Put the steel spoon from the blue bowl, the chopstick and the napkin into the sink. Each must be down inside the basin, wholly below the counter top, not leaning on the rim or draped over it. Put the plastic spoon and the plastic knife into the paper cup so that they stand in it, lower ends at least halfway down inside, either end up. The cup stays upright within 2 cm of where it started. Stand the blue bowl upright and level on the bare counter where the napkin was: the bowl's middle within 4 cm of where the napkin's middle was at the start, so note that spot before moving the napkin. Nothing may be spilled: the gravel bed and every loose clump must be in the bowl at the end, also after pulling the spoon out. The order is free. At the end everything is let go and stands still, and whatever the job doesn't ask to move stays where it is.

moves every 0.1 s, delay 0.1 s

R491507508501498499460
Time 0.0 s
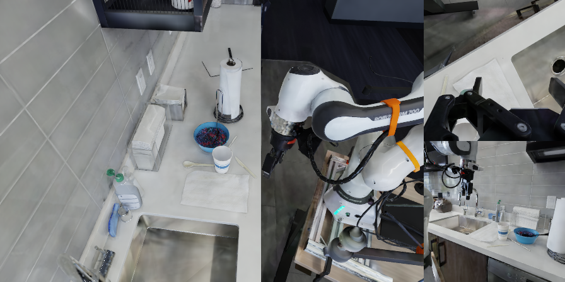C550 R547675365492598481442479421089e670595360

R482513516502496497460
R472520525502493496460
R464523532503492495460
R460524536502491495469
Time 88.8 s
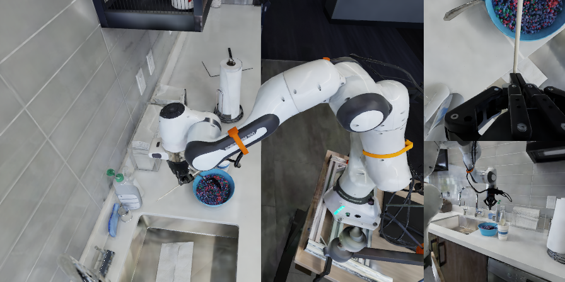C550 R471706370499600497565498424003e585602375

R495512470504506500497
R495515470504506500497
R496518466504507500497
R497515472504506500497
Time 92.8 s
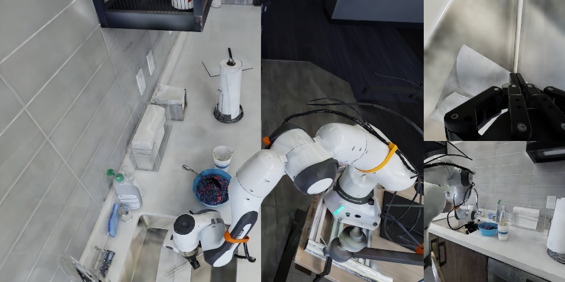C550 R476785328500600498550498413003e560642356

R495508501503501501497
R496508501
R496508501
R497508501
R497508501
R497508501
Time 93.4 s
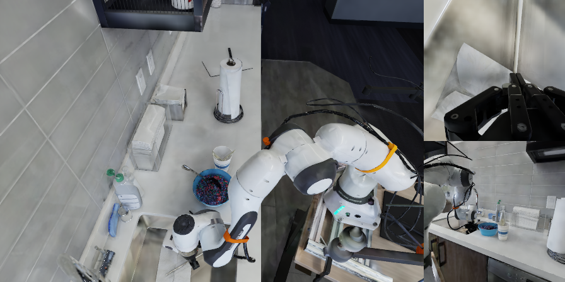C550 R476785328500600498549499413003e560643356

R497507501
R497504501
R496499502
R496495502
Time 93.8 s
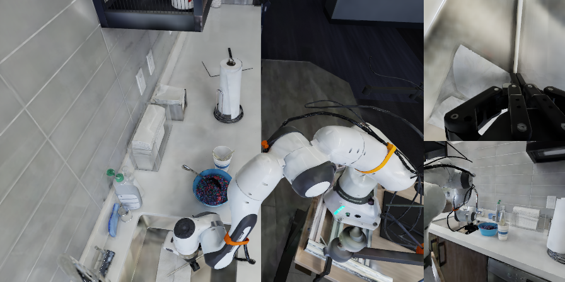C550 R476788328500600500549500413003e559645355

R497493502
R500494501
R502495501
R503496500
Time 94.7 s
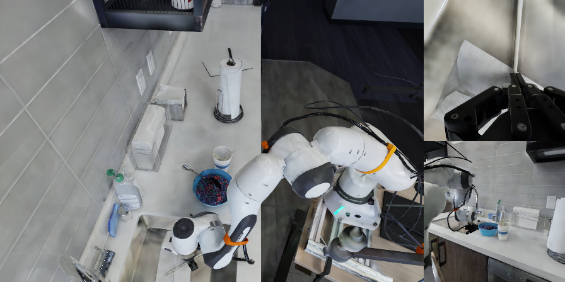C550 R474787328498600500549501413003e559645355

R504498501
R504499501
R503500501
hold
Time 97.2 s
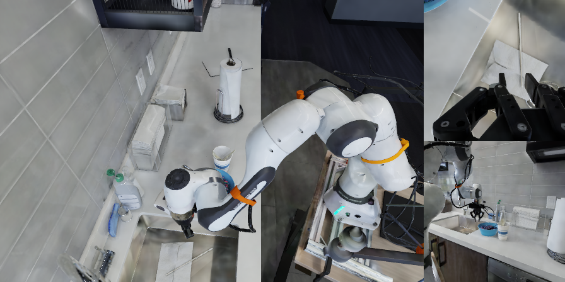C550 R474734346499600499534499406041e577611366

R508485530495513500505
R506486528495512500500
R505485529495513501500
R503482535495515501500
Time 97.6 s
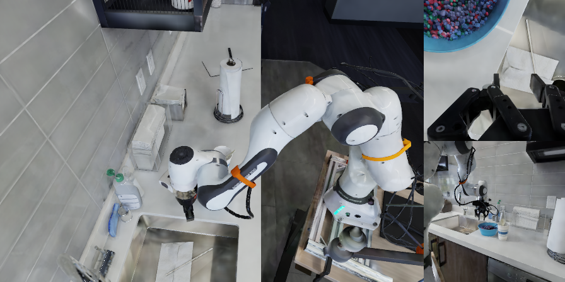C550 R476730357499600496521496402046e581606370

R502484530496512501500
R502483532495512501500
R502483533495513501500
R502482537494515500500
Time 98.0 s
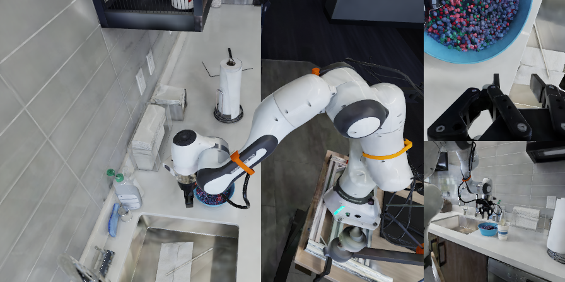C550 R477725368497600494508494401046e584604374

R502485530495512500500
R501485531495512501500
R501485532495513501500
R501483536495515501500
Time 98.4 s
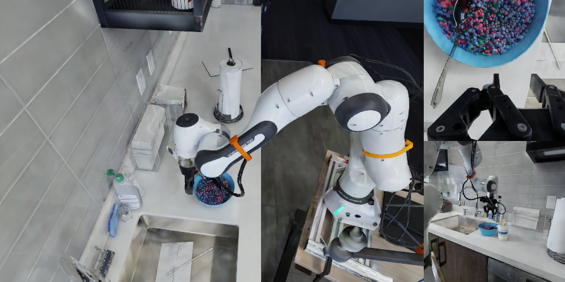C550 R477721378497600492497491400046e586602377

R500486530495512501500
R500485532495512500500
R499485532495513500500
R498485532495513500500
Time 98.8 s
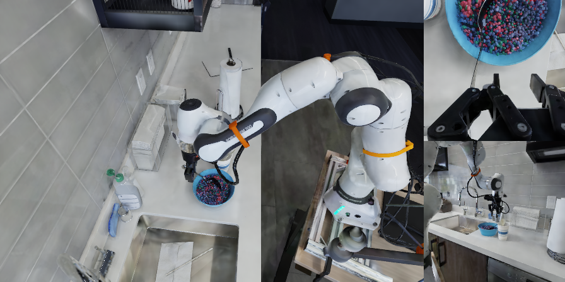C550 R479716390496599489482488402046e588600380

R496485530495512501500
R494489519496508501500
R492497514496506501500
R491505509497505501500
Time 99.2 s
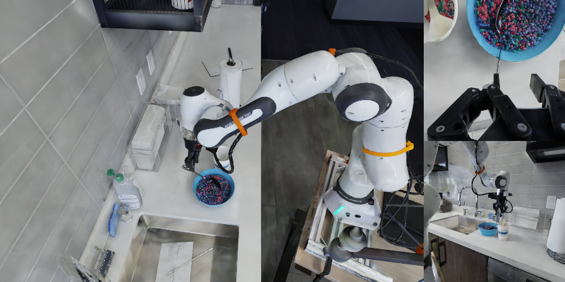C550 R480713399496599487472486405046e590599382

R490509508497505501500
R490511509497505501500
R490513509497504501500
R489513509497504501500
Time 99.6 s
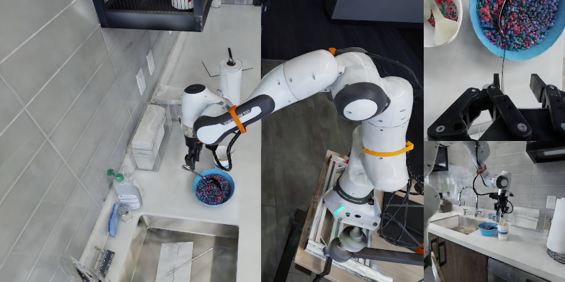C550 R481714401496599485468485407046e589600383

R488513509498504502500
R487512509498504502500
R486511508498503502500
R485509506499502503500
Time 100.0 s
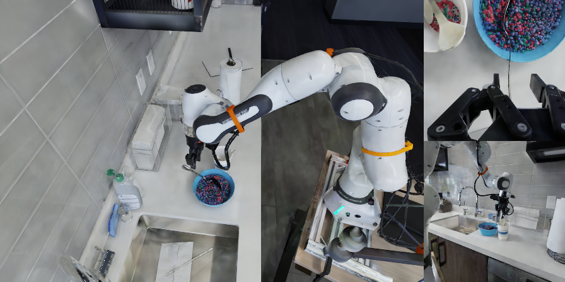C550 R482717402497599484464484408046e589600384

R484507505499502503500
R484506503499501503500
R483505503499501503500
R483505503499501503500
R483505503499501503500
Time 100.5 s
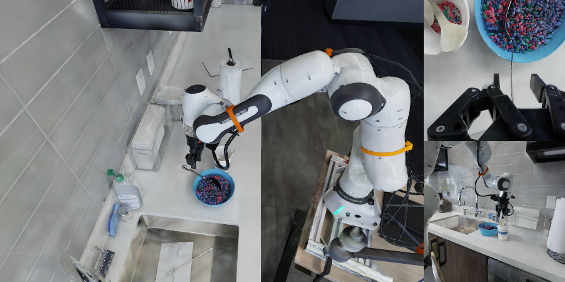C550 R482717403497599484464484408046e588601384

R485505504500500503500
R489505503
R493503501
R497501499
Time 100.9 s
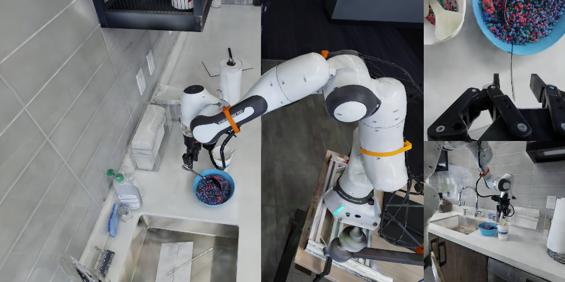C550 R478719404494599484463483409046e586602384

hold
R501498499
R502498499
R503498500
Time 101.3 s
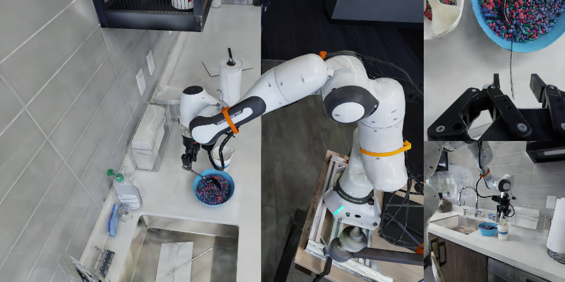C550 R477719404494599484464483408046e585603384

R503498499
R503498499
R503498499
R503498499
R503498499
R503498499
R503499499
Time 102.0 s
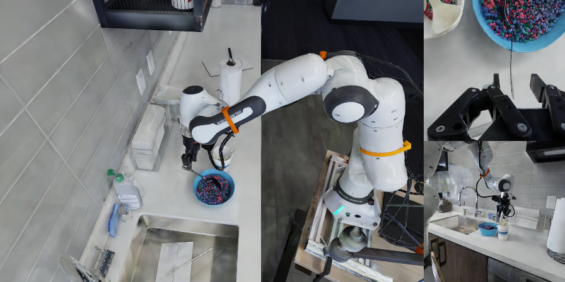C550 R477719404494598484464483408046e585603384

R503500499
R503500500
R502500500
hold
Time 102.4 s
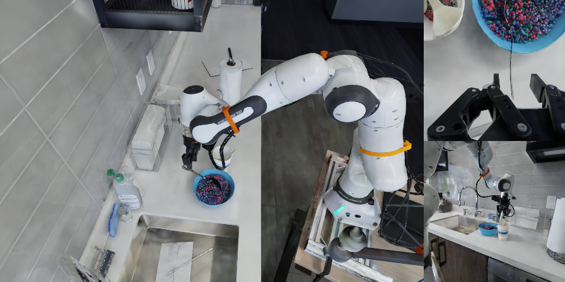C550 R478718403494598484464483408046e586602384

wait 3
R500507500
R501513499500501500500
R501520498
R499524497
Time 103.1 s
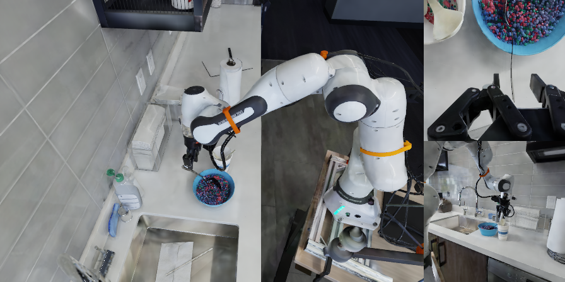C550 R479720403494598484463483409046e586602384

R497524498
R495520499
R494518500
R493516500
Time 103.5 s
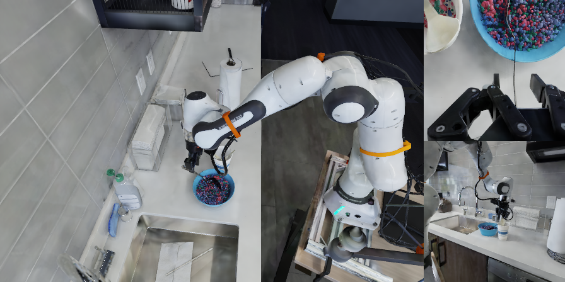C550 R480725402494598484463483409046e585603384

R493516499
R493516499
R493517499
R494516500
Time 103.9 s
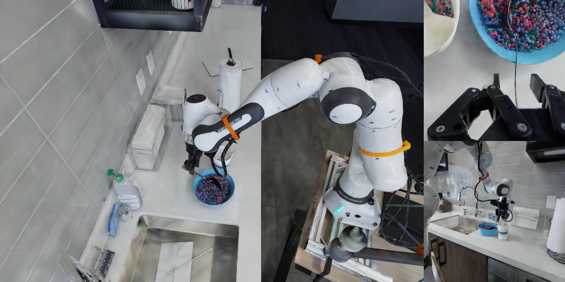C550 R479727402494598484463483409046e584604384

R494513500
R494510501
R494508501
R494507501
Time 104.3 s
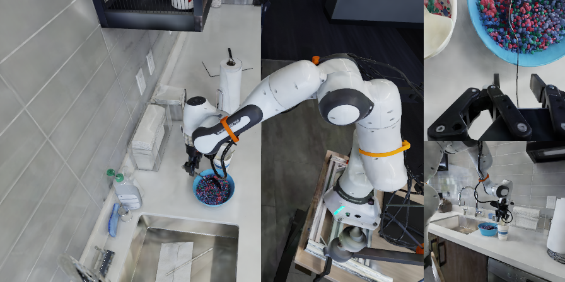C550 R479729402494598484463483409046e583605384

R494507501
R494507501
R494506501
R494505500
R495502500
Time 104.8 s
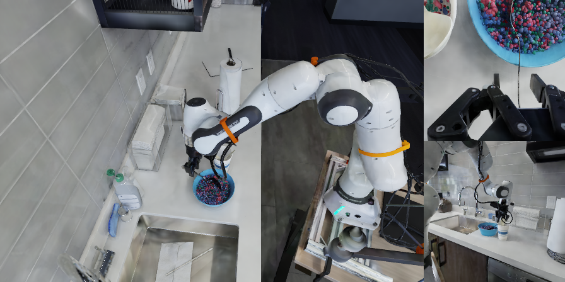C550 R479731402494598484463483409046e582606384

R496500500
R497499500
hold
hold
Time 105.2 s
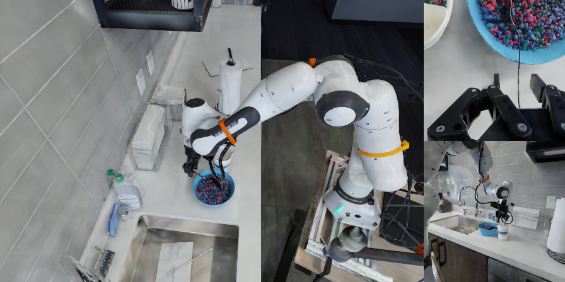C550 R477731402493598484463483409046e581606385

hold
R502500500
R502500500
R502500500
R502500500
R502500500
R502500500
R502499500
R502499500
R502499500
R502499500
R502499500
hold
R501499500500500500460
R501499500500500500460
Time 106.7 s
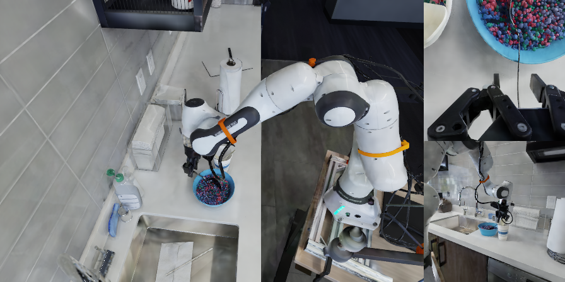C550 R478731402494598484463483409044e581606385

R501499500500500500460
R501499500500500500466
R501499500500500500475
R501499500500500500485
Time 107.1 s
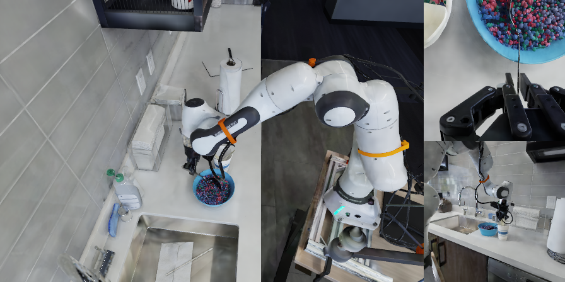C550 R478731402494598484463483409006e581606385

R501499500500500500494
hold
hold
R499494500
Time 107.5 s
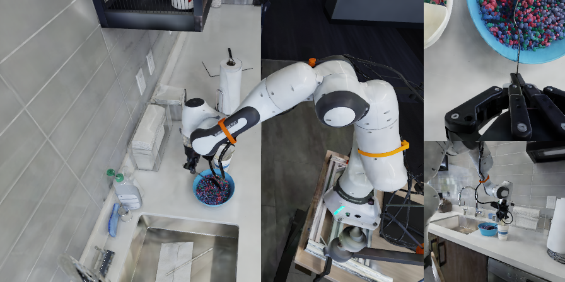C550 R478731402494598484463483409002e581606385

R498489501
R495477502
R493466503
R493457492500499499498
R495452482
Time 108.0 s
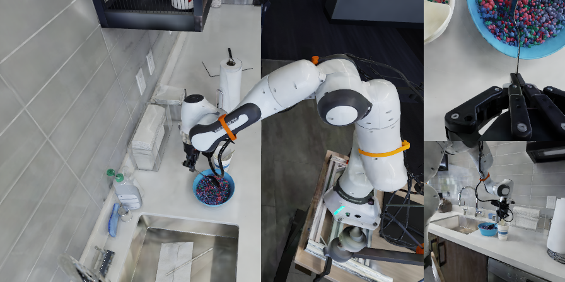C550 R477724402494598482464481409002e583605384

R497463468501497497498
R499477459502497496498
R500489454503496495498
R499497464503497496498
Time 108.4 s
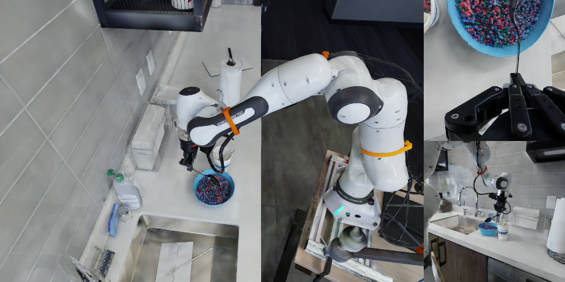C550 R476714391497598480468480407002e586602382

R498500464503497496498
R498500464503497496498
R497499460503497495498
R496500468503498496498
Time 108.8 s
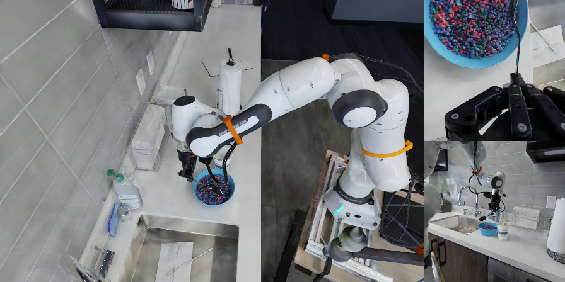C550 R477714378501598480472481406002e586602378

R494504466503498496498
R493509465503498496498
R493513461502497496498
R492513468503498497498
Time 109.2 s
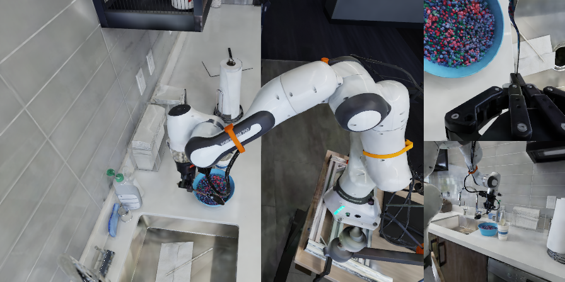C550 R478714367505598479475481405002e585602376

R491517467503498497498
R491520466503497496498
R491523462502497496498
R490520470503498497498
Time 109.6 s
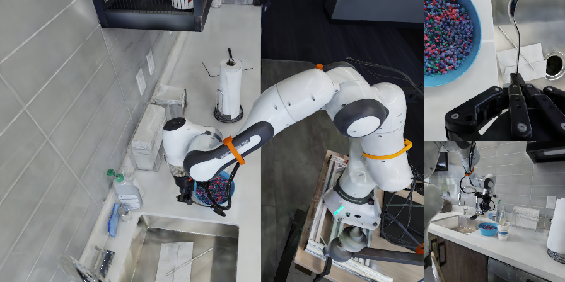C550 R478717355509597479479481404002e582605373

R490523469503498497498
R490526468503498497498
R491529464502497496498
R491525471502498497498
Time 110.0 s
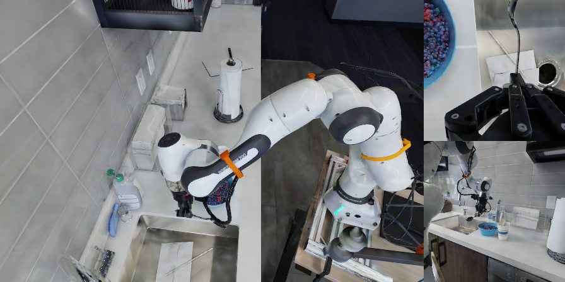C550 R478723345513597479482481403002e578609370

R491529472502498497498
R490532472502499497498
R490536469502499497498
R490531474502499498498
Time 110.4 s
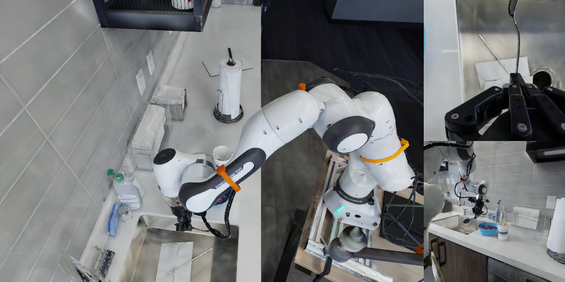C550 R478730336516596478485481403002e574614367

R490537477503499498498
R490542481
R489548483502500499498
R488541487
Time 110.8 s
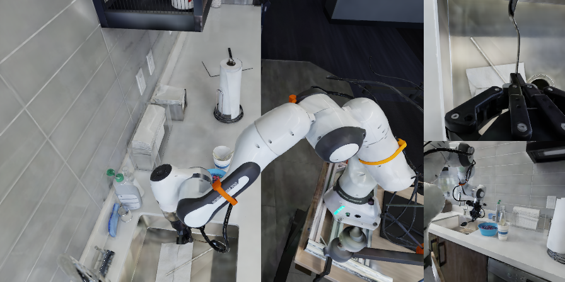C550 R479740330520596479487481403002e570620364

R487545491502501502498
R486548494502502503498
R487553495502501503498
R488545496502501503498
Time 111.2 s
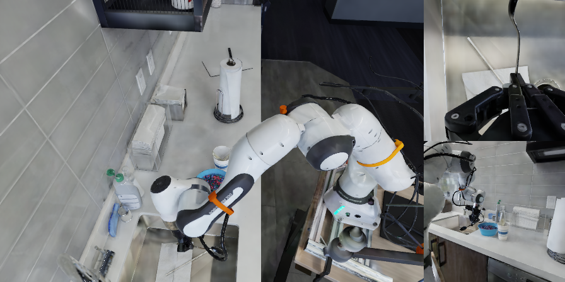C550 R478751329521596479486482403002e566626363

R488547496502501503498
R488548496502501503498
R488551496501500503498
R488545496e485534501
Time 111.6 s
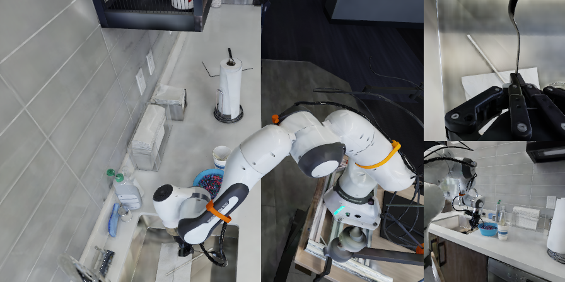C550 R478763329521596480485483403002e562633362

R488543496501500503498
R488538496501500503498
R488533497501500503498
R488529498501500503498
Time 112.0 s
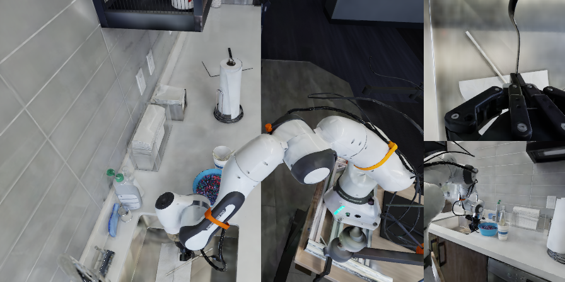C550 R478773328521596480486483403002e560640362

R489526498501500503498
R489523499501500503498
R490521499501500503498
R490520499501500503498
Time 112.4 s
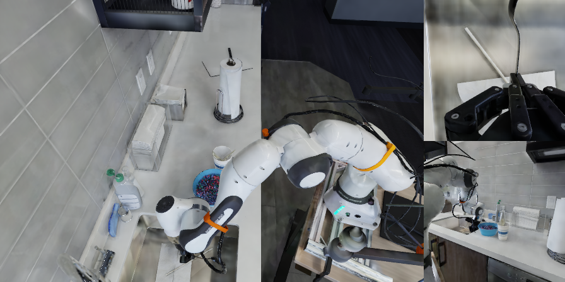C550 R478778328521596480486483402002e558644361

R490519498501500503498
R491519498500500503498
R491517498500500503498
R491514499500500503498
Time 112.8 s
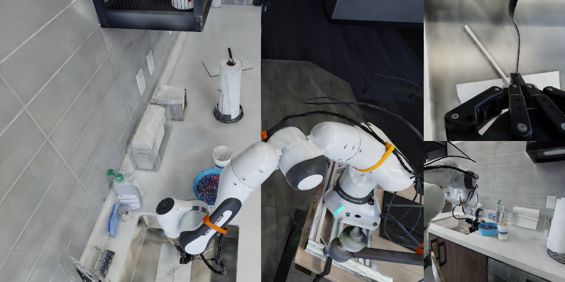C550 R478780328521596480486483403002e558646361

R491512499501500503498
R491510499501500503498
R492509498501500503498
R494508499
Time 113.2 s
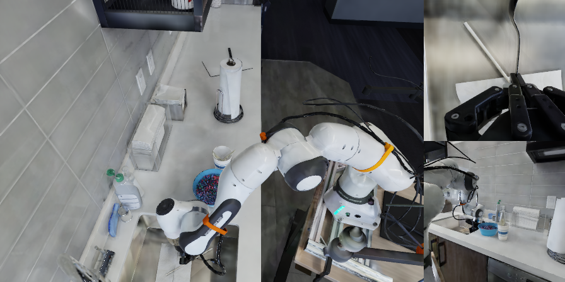C550 R476782328520596480487483402002e557647362

R496506499
R498503500
hold
hold
